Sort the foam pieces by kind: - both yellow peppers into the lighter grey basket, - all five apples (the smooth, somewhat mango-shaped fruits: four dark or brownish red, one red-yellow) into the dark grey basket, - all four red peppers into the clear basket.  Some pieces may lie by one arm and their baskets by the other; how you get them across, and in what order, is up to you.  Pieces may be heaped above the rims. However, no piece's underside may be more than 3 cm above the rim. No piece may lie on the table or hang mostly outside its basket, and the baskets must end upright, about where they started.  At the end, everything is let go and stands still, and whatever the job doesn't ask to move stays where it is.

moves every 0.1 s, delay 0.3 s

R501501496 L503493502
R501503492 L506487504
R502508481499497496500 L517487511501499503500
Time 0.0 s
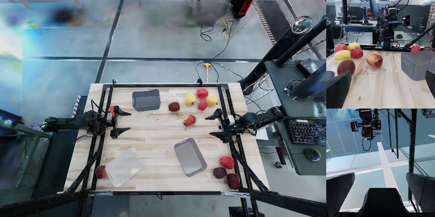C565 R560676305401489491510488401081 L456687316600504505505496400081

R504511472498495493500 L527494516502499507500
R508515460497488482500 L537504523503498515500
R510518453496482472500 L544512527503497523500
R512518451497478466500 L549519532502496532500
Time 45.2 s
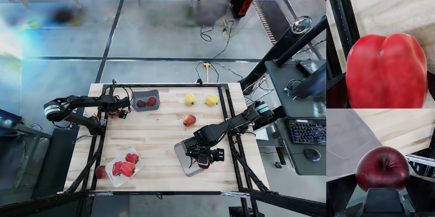C565 R547698266504585448588472461069 L411727346467591525589539476077

R434497535494545504490 L499501500500500500460
R434500535491545505490 L498502499
R434503535490545506490 L499501500
R439519533490539506490
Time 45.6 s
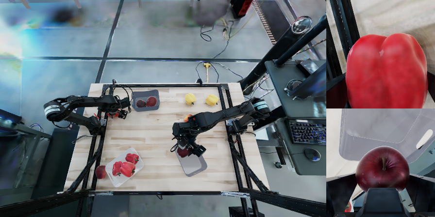C565 R523698278471583452556474422069 L411727346467591525589539476077

R445533530490532506490
R462546520493522504490
R475552513495515503490
R489544505497507501490
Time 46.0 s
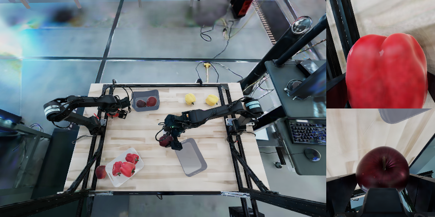C565 R497708293439573468506464407069 L411727346467591525589539476077

R495530502498503501490
R498520500 L499502499
R499519500
R501511500
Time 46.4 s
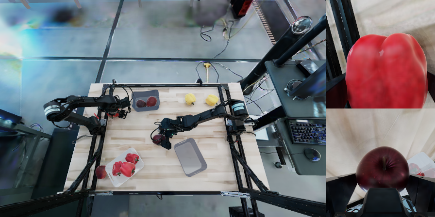C565 R492722295435571472498461408069 L411727346467591525589539476077

R500503500
L498501499
hold
hold
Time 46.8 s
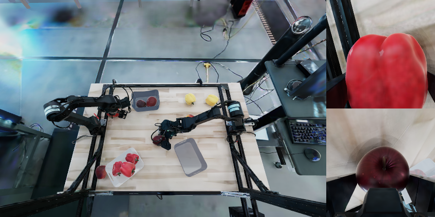C565 R492727295435571472498461408069 L411727346467591525589539476077

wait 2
R500500500500500500514 L501494499
R501500499500500500513 L501486498
R502491502500500500511 L509479492500501499490
R504482504 L514477485
R514468514501501500500 L523477472499506497490
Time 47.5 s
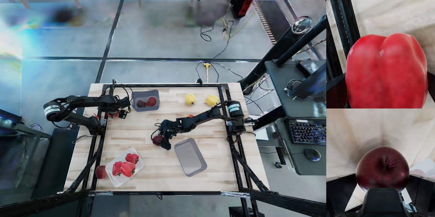C565 R492727295435571472498461408079 L411725346467591525589539476077

R525459522502502499500 L531477463499510495490
R540467532505505497500 L537480456498515493490
R550478536507508495500 L538482454497518492490
R557491539510511492500 L537484452496520492490
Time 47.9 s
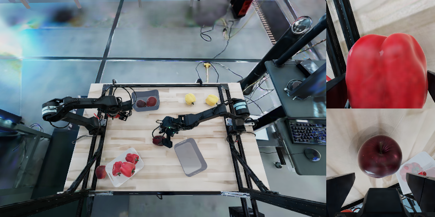C565 R497715300435571474496462407080 L420716336472592526588536469076

R559497539511513489500 L537485451495521492490
R559501540510513488500 L535484449494522492490
R559501540509513487500 L533483448493522493490
R560502539507512486500 L528482446492522494490
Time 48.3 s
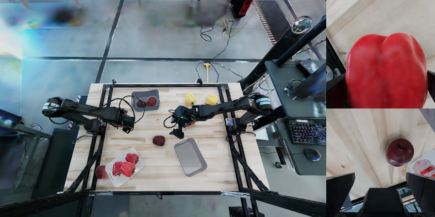C565 R518709315440580491480475405080 L435710317490596527580524445076

R560503538505512485500 L525482445492522495490
R560502539503511485500 L520482443491522496490
R560502539501510485500 L516481442491522497490
R561502539499510485500 L513489444493517498490
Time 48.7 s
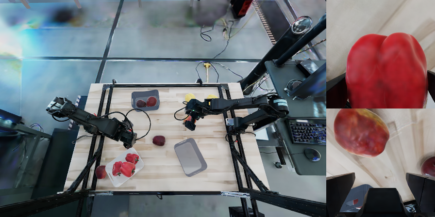C565 R542709331456589509461490408080 L446703296504598518561512421076

R561502537498510486500 L512498446495513499490
R560501537497508488500 L509513462497508500490
R560500537495507490500 L506523475497505500490
R558500536496505493500 L503524489
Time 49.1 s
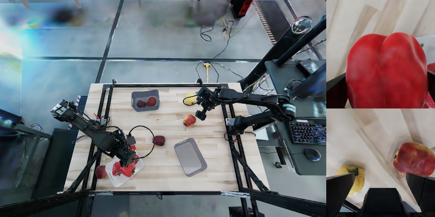C565 R566709347477596514447499415080 L452699274510599507539503408076

R555500534497503495500 L502520496
R540500525499501497500 L500516499
R527500517 L500514499
R512501508 L500508499
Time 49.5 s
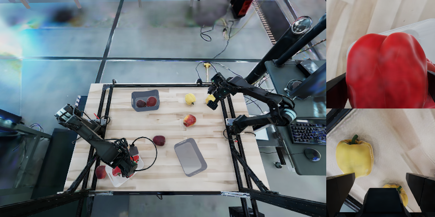C565 R590709362488599510440501420080 L453708268510599504535500406076

R504501502 L500503499
hold
hold
hold
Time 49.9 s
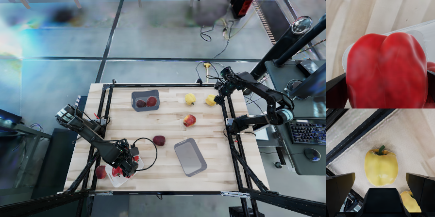C565 R596709366489599509441501419080 L453711268510599504535500407076

R498505503 L500501499500500500514
R495510504 L500500499500500500505
R491521506 L500490500
R488527509 L500481500
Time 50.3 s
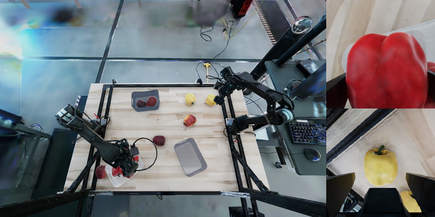C565 R596709367489599509441501419080 L453711268510599504535500406077

R490526508 L507474504500501499500
R493521505 L512471510500502499500
R495518503 L531483522500508499500
R496517503 L545497533500515499500
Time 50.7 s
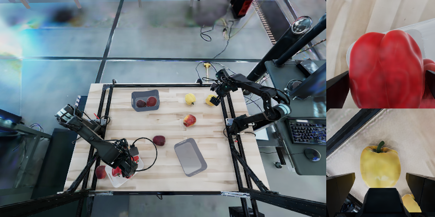C565 R592718370488599509441501419080 L453706268510599504535500406080

R497515503 L554510539500520498500
R499513501 L555514539501522496500
R499509501499500500460 L554516537502521496500
R500506500499500500460 L551515536502519496500
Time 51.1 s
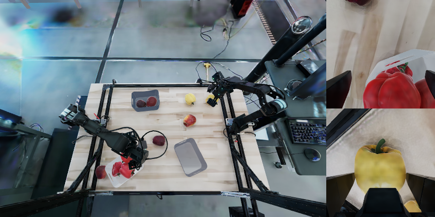C565 R590725371489599509441501419080 L469703280511599501518499402080

R500503501500500500460 L538511527501511497500
R500501500500500500460 L526507519500505498500
R500500499500500500460 L512504508
R500500500500500500460 L505501504
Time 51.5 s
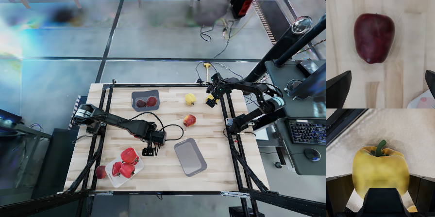C565 R590728371489599509441500420071 L488710294515599499493500400080

L501500500
hold
hold
hold
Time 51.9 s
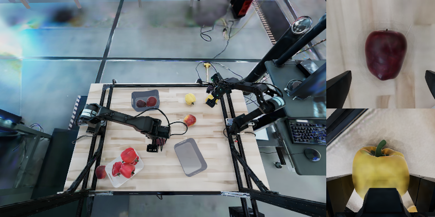C565 R590728371489599509441500420071 L491711296516599499492500400080

hold
L502509501
L504517501
L505526500
L505530500
L504528500
L504523500
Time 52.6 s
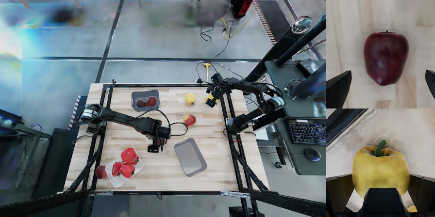C565 R590728371489599509441500420071 L492716295516599499492500400080

L503518500
L502515500
L502510500500500500460
L500506500500500501460
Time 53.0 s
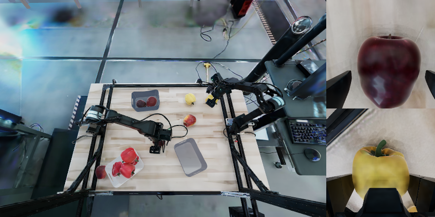C565 R590728371489599509441500420071 L494726295516599499492500400080

L500503500500500501460
L500501500500500500460
L500501500500500500460
L499501500500500500460
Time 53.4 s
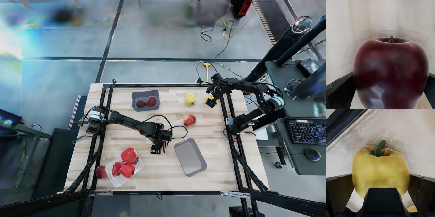C565 R590728371489599509441500420071 L494729296515599499492500400066

hold
R500491499 L499494500
R500481498 L499487501
R494472488 L497476506500501500490
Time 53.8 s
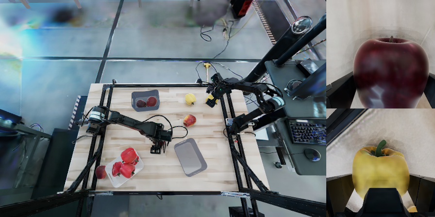C565 R590728371489599509441500420071 L494729296516599499492500400066

R488470477501499500490 L495468510501502500490
R478473461501496499490 L490465525502506501490
R472476448501494498490 L486467536502509501490
R468480442502492497490 L483474545502514502490
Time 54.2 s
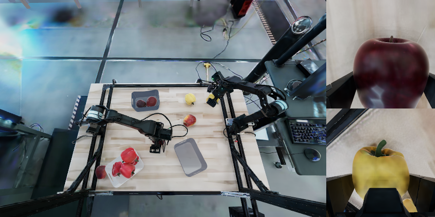C565 R586717364489599509442500418071 L493719299515599499490500400066

R466481443503490498490 L482480547503518503490
R464482445504489499490 L481486550503519503490
R463482445504489500490 L481487551502519502490
R462482445505489501490 L480489551501519502490
